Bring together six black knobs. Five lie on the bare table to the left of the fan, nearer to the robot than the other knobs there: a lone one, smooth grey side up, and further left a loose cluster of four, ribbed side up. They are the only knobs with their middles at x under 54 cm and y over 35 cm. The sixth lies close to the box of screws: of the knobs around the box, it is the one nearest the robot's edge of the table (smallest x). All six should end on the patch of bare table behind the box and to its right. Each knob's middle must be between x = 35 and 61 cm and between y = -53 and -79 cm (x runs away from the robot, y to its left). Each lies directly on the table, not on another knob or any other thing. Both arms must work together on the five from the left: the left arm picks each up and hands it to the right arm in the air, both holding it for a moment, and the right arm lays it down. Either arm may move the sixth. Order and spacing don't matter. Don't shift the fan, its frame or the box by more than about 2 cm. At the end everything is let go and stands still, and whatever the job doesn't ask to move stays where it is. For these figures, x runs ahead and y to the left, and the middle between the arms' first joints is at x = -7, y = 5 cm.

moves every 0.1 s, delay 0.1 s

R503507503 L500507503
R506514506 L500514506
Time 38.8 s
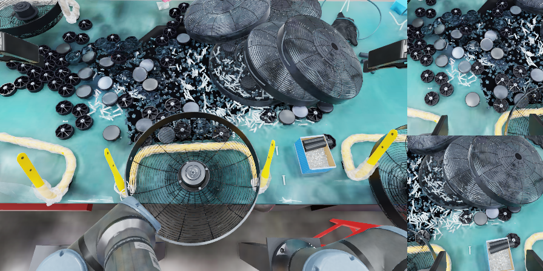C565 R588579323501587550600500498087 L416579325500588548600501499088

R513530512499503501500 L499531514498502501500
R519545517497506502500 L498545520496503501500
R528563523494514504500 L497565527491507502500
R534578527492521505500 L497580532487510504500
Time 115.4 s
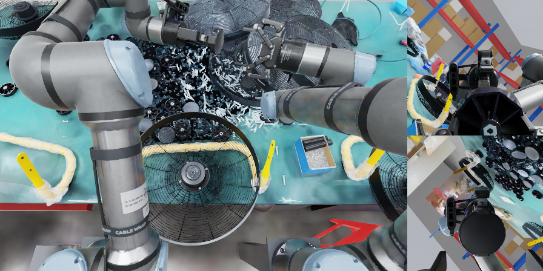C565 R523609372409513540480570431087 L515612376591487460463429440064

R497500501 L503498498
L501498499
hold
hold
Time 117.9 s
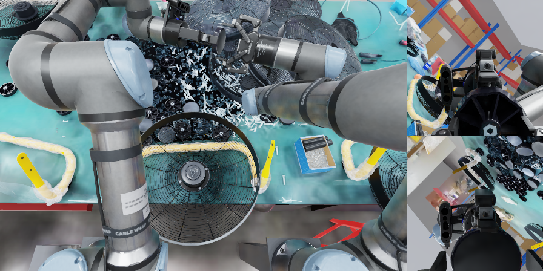C565 R510611378409513540480570431087 L516611376591487460463430439064

R500500500500500500460
R500500500500500500460
hold
R500500500500500500460
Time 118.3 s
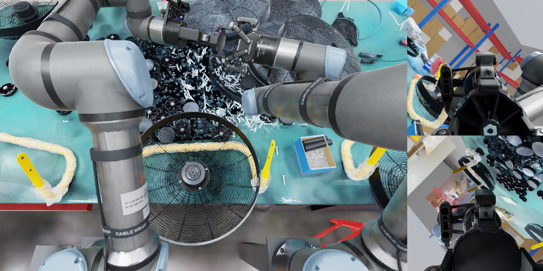C565 R510611378409513540480570431066 L516611376591487460463430439064

R500500501500500500460
R500500501500500500460
R500500501500500500460
L500500500500500500524
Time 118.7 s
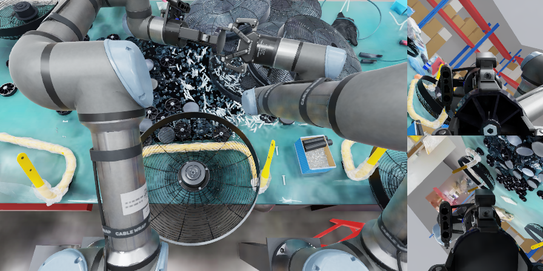C565 R510611378409513540480570431066 L516611376591487460463430439064

R500500500 L500500500500500500524
R509499496 L493501503500500500524
R517498493 L485503506500500500524
R537496485 L468506512500500500524
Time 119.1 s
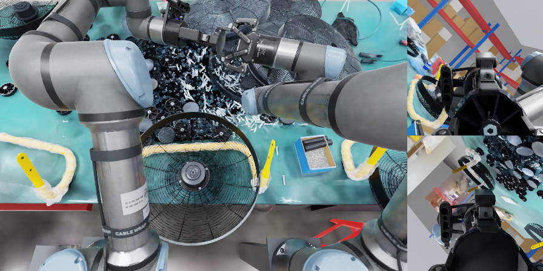C565 R511611378409513540480570431066 L515611376591487460463430439079

R553493477 L452509517500500500509
R574492471502502497490 L432513519500501501500
R589493467504504494490 L417516521501502502500
R601496466508508488490 L405519519503504504500
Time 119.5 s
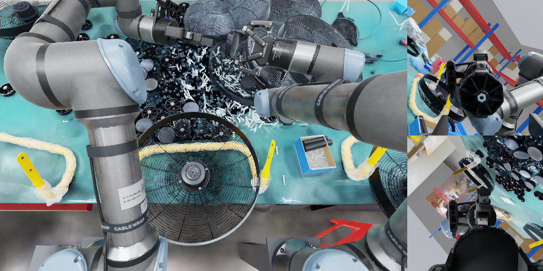C565 R525610373410514540481571432066 L503614380591487460463429440087

R607498467511511482490 L398522517504506507500
R612503470514514474490 L394524513506508512500
R614506472516515467490 L392526510507509516500
R616511475515514460490 L391528508508508522500
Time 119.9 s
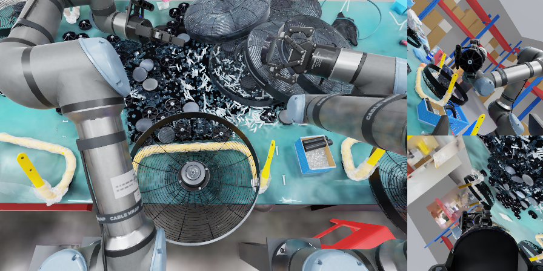C565 R551610367417524551487580441066 L478619384589495454464429439087

R617515477514513455490 L391530506508507526500
R617519480511509452490 L391532504508505530500
R618522482508506450490 L391533503508502533500
R618525484504502450490 L391532501507499537500
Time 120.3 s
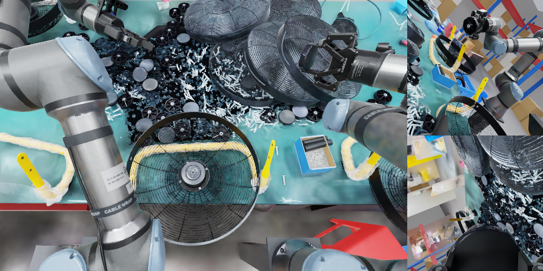C565 R579614363436544563512587452066 L452627385585516450476427436087

R618526486501498449490 L391533500507496540500
R617528487497493450490 L392535498506492542500
R617530489493490451490 L392536498506489544500
R615534490489485453490 L392538497506484545500
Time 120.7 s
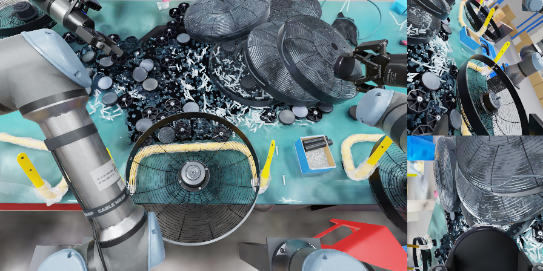C565 R607621361459566563548574453066 L427635384576546454503427432087

R614537491486482454490 L393539496507481547500
R612543492482478458490 L395541495507477547500
R610547492479475460490 L396542494507473547500
R607553493476471465490 L399544494507470546500
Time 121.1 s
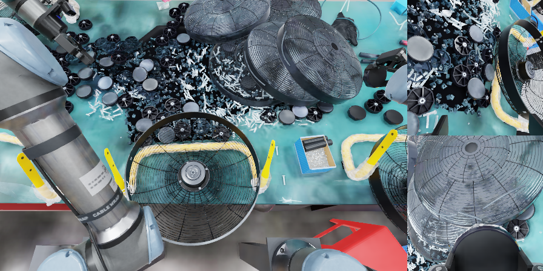C565 R635630360480584550578545456066 L401646383558574468540439432087

R604559494473468469490 L402545493508467546500
R598567494471466474490 L405548493508465544500
R593573495470464479490 L408550492509463543500
R584582496472466484490 L411555491509464539500
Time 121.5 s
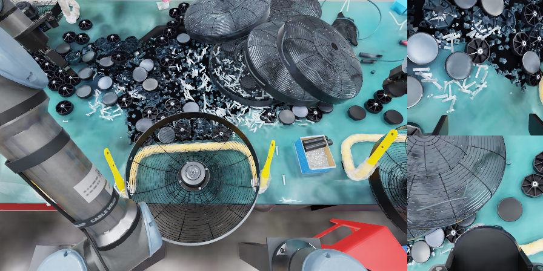C565 R659644359494596526595514473066 L378658382532593485576465445087

R576589496474469489490 L414560491509466535500
R562593497479475493490 L424564491508472527500
R550595497484481496490 L434567491507478521500
R536588498489487498490 L450565492505485513500
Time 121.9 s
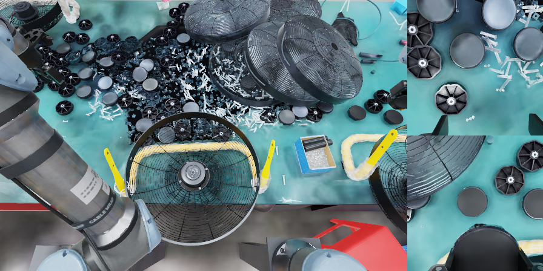C565 R677666359499600505600501496066 L358672380507600497594492467087

R525580498493492499490 L463563493503491508500
R515565499496496500490 L476553495502495504500
R509552499498498500490 L486544496501498502500
R505535499 L492530498
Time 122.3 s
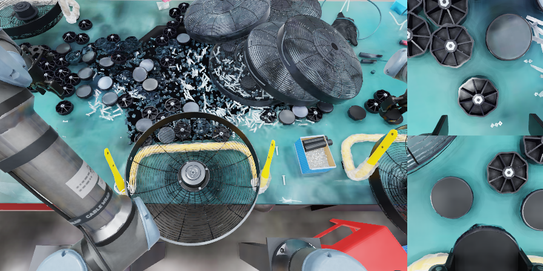C565 R682684359500600499600500502066 L349687378501600500596499474087

R503522499 L496519498
R501513498 L498511499
R500507498 L499506499
R500503498 L500503499
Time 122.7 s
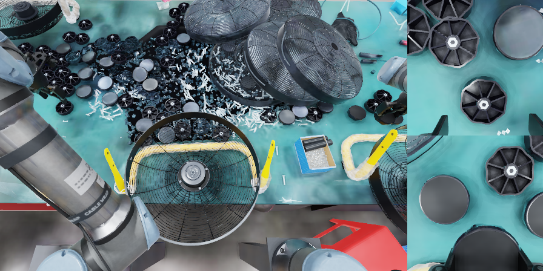C565 R683689359500600499600500502066 L348691378501600500597499474087

L500502499
hold
hold
R500498501
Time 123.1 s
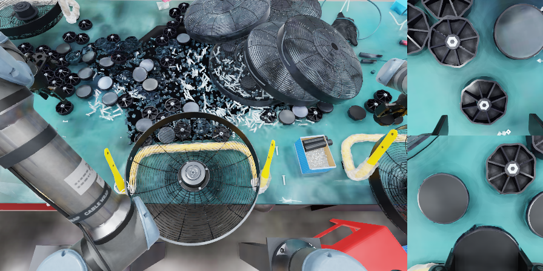C565 R683690358500600498600500502066 L348692378501600500597499474087

R500498501
R500498501
R500498501
R500498501
R500498501
R500498501
hold
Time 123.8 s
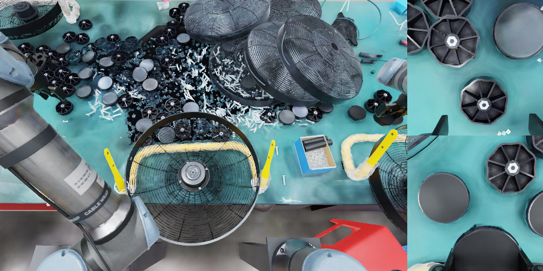C565 R683689358500600499600500502066 L348692378501600500597499474087

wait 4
R500508500 L499506501
R500515499 L498513501
R500528499 L498526501500499501500
R500541497 L498537501
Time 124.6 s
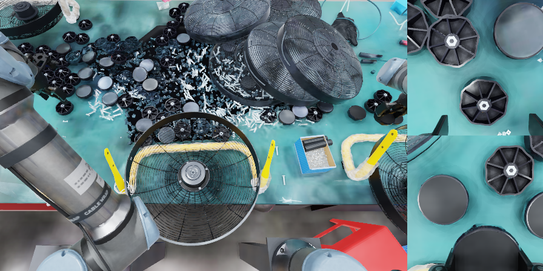C565 R683690359500600499600500502066 L348693378501600500597499474087

R499543497 L498539501
R499542497 L500538500
R499534497 L500531500
R499528497 L501525500
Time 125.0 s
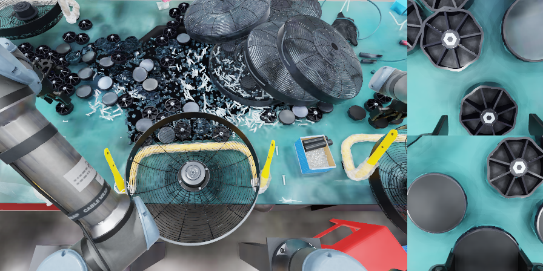C565 R683699359500600499600500502066 L347702378500600500597500475087

R499520497 L501517500
R500514497 L501511500
R500509497 L501507500
R500507497 L501504500
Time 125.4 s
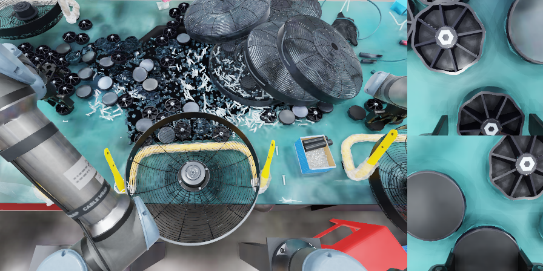C565 R683703359500600499600500502066 L347705378500600500597500475087

R499505497 L501502499
R499505497
R500504497
R500503498
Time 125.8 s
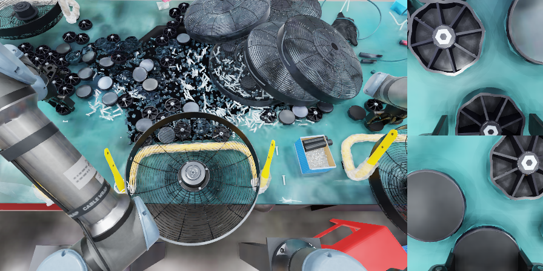C565 R683704359500600499600500502066 L348706378500600500597500475087

R500502498
R500502498
R500502498
R500502498500500500522 L499499501500500500460
R500502498500500500522 L499499501500500500460
R500502498500500500522 L499499501500500500460
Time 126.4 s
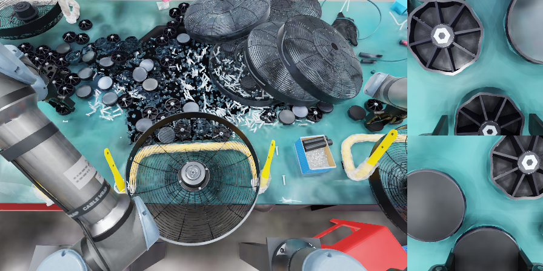C565 R683704359500600499600500503066 L348706378500600500597500475087

R500501498500500500522
R500500499500500500516 L499500501500500500460
L500500500500500500460
L500501500500500500460
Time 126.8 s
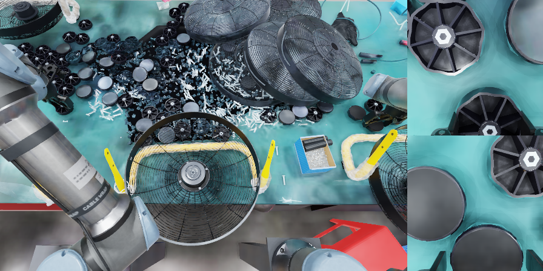C565 R683705358500600499600500502087 L348706378500600500597500475065

L500501500500500500460
hold
R500490501 L500494500
R500482501 L500486500
R499463501 L501475500
R499447501 L501465500
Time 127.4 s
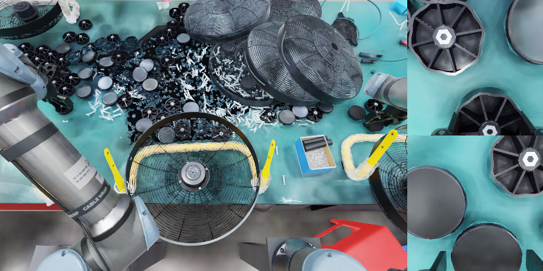C565 R683702358500600499600500503087 L348704378500600500597500475065

R495426501501501500500 L504454500
R491412501502502500500 L506445501500501499490
R481402502506507501500 L515431502498505496490
R472398502510511501500 L522420503497508493490
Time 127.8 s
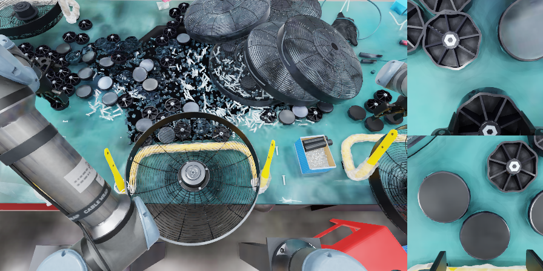C565 R682685358500600500600500501087 L348693378500600499597499474065

R459399502516519504500 L538412505495515486490
R448403501520524507500 L551408506494521480490
R436409501525529512500 L566411508493528472490
R428415501528533516500 L577414508492533466490
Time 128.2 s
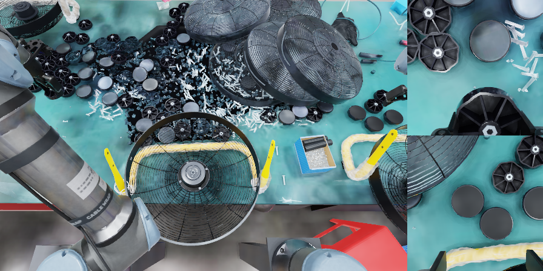C565 R672660358497599514599505485087 L358673380513599494591486462065

R419422501529534522500 L588421509492535461490
R412428500529533527500 L595427510492536458490
R406435500527531532500 L602435510492534456490
R402439500525528535500 L605440510493532454490
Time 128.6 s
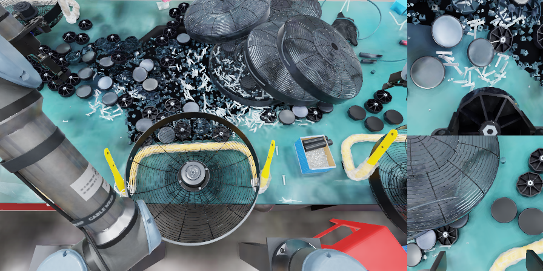C565 R653642358487591540588529462087 L378654382540590480567457440065

R399444500521524539500 L608445510493528454490
R397448500519521542500 L610449510493525454490
R395452500515516545500 L611452509494521454490
R393455501512513547500 L612455508494518455490
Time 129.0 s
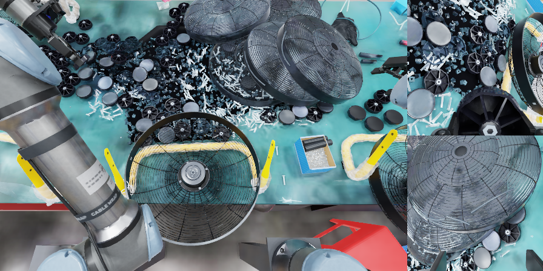C565 R629629359470575559564562454087 L404641385564568463530434431065

R392458502508508548500 L613458507494514456490
R391461502505505549500 L613460505494511458490
R390464503501500549500 L613462503494507460490
R389468504498496549500 L614464502493504462490
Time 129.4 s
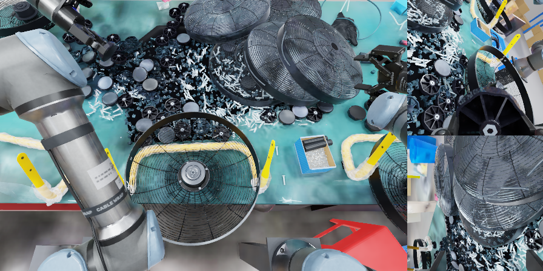C565 R603619359448553567530585456087 L432631387578539452496426433065

R389473506494492548500 L614466499493501464490
R388475507491488547500 L614467497492498466490
R388479509487484545500 L614469494492495470490
R388483511484481542500 L614471491492493473490
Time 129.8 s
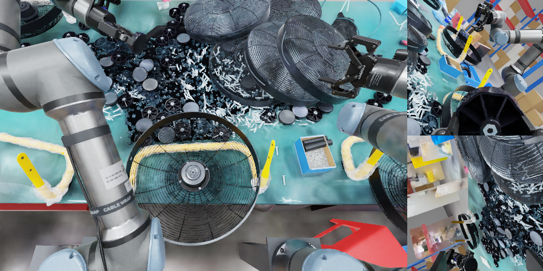C565 R576612361427531561498588453087 L459622387586512450473428436065

R389486515483479537500 L614474487492492478490
R389491518483479531500 L613475483493491482490
R395496520485481524500 L608476479494492487490
R401499522488484518500 L603478476495493490490
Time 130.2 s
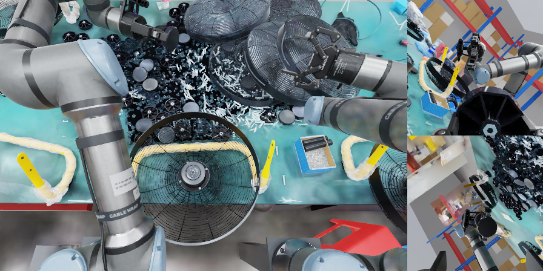C565 R550608365411514544482577439087 L486616384589492456464430439065

R414502522491488512500 L590482475496495494490
R426504521494492508500 L579485475497497496490
R441505519496495505500 L562488478498498498490
R454505516498497503500 L549491481
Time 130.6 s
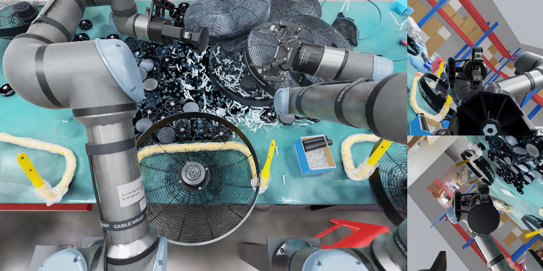C565 R530608370407508535481571432087 L508612379590486460462430440065

R469504512 L533494486
R481503508 L520496491
R489502505 L511497495
R494502503 L506498497
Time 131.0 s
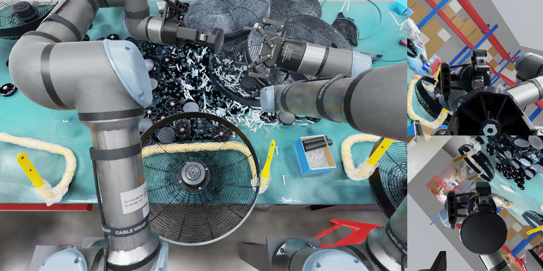C565 R523609373406507534480570432087 L515611376591486460462430440065

R497501501 L503499498
R498501501 L502499499
hold
hold
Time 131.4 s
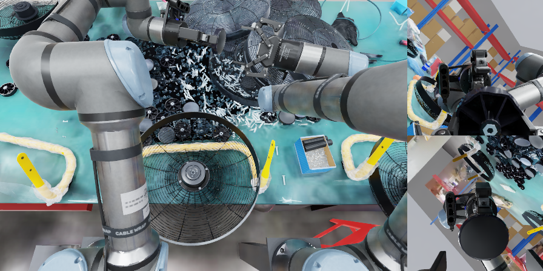C565 R522609373406507533480570431087 L516611376591486460462430440065

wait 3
R495500501
R489500503
R478501507
R469502511
R468503512
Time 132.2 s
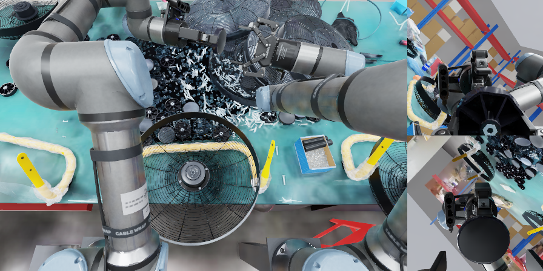C565 R519609374406507533481570431087 L516611376591486460463430440065

R469503512
R475503510
R480502509
R487502506
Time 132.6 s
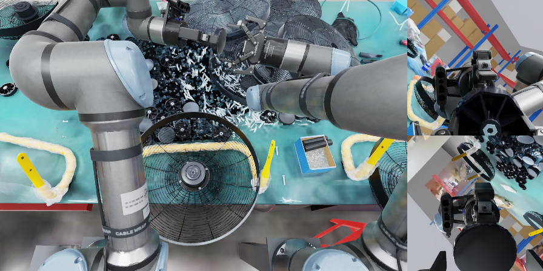C565 R512610377406507533481570431087 L516611376591486460463430440065

R492501504
R496501502
R498500501
hold
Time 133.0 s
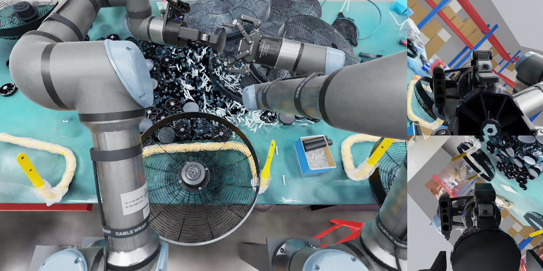C565 R510611378406507533481570431087 L516611376591486460462430440065

hold
R499500500499500500460
R499500500499500500460
R499500500499500500460
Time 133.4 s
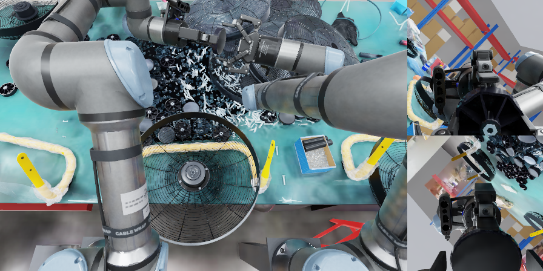C565 R510611378406507533481570431087 L516611376591486460462430440065

hold
R500500500500500500460
R500500500500500500460
R500500500500500500460
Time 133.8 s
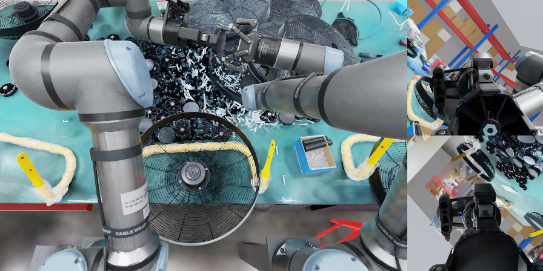C565 R509611378406507534480570431065 L516611376591486460462430440065

R500500500500500500460
L500500500500500500523
R500500499 L499500500500500500523
R509498495 L493501503500500500523
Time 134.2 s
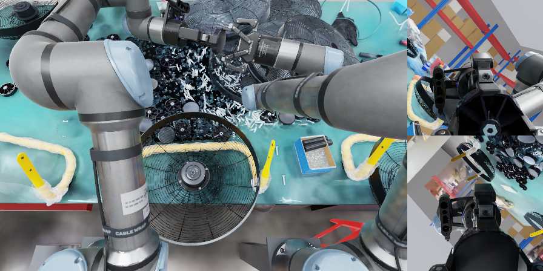C565 R509611378406507534480570431065 L516611376591486460463430440065

R517497491 L487502506500500500523
R537495483 L471505513500500500523
R555492476 L456507520500500500508
R576492470502504496490 L442509526
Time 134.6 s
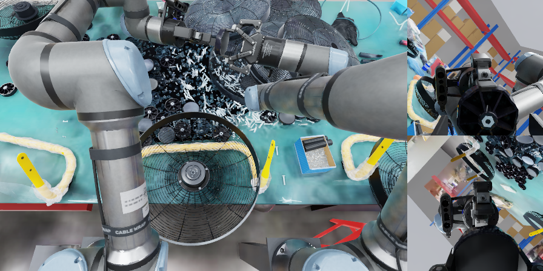C565 R515610375406507533480569431065 L512611378591486460463429440087

R592493466504507493490 L432511531
R604496465506513486490 L433511530
R612500465508517479490 L437510528
R616506468508520471490 L449508522
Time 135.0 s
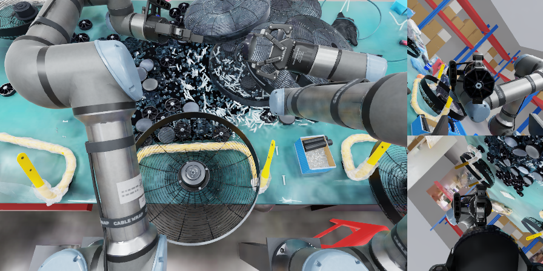C565 R537609368409513540481573434065 L496614385591486460463430440087

R618511470508521464490 L461506517
R619518474506519458490 L474504511
R620522476504516454490 L484503506
R620528479501511451490 L491502503
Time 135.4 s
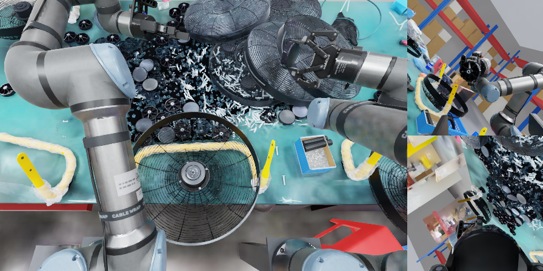C565 R566611364425534557493581442065 L487615388591486460463430440087

R620531480497507449490 L495501501
R619536483493501449490 L497500501
R619538485489496449490 L499500500
R617544487484490450490
